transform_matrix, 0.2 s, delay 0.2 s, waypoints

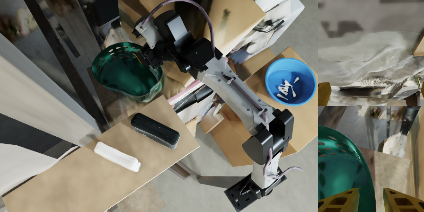R 536 -198 108, 62 33 -71, 33 -93 -14, 25. L 192 362 191, 84 2 -54, 3 -100 0, 94. Camera 204 -45 859, 21 -13 -97, -53 -85 0
right matrix: 0.709 0.332 0.623 0.536 0.146 -0.932 0.331 -0.198 0.690 -0.143 -0.709 0.108; gripper: 0.025
left matrix: 0.537 0.026 0.843 0.192 0.011 -1.000 0.024 0.362 0.844 -0.003 -0.537 0.191; gripper: 0.094

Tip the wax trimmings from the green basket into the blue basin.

right matrix: 0.711 0.333 0.619 0.528 0.149 -0.932 0.330 -0.204 0.687 -0.142 -0.713 0.125; gripper: 0.026
left matrix: 0.536 0.025 0.844 0.192 0.010 -1.000 0.024 0.362 0.844 -0.005 -0.536 0.191
